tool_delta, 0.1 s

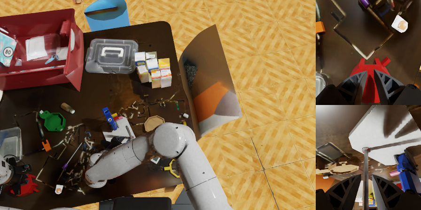R -156 1081 285, 25 74 62, -93 0 38, 20. L -573 1100 118, 1 100 0, 38 0 -92, 21. Camera 1194, -1 92 38, 100 1 0

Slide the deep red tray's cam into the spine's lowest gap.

R500500500500500500499 L500500500500500500504
